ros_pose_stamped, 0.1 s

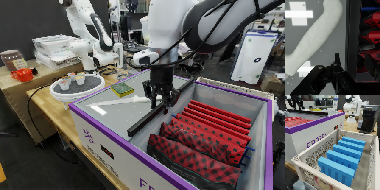R 541 328 259, -2 1 -100, -98 -20 2, 47. Camera 258 629 553, 68 -53 -50, -62 -78 -1
pose: {position: {x: 0.5407, y: 0.3279, z: 0.2586}, orientation: {x: 0.775, y: -0.632, z: -0.011, w: 0.002}}
gripper: {position: 0.0474}

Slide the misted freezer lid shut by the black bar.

pose: {position: {x: 0.5426, y: 0.3299, z: 0.2584}, orientation: {x: 0.781, y: -0.625, z: -0.003, w: 0.003}}
gripper: {position: 0.0072}
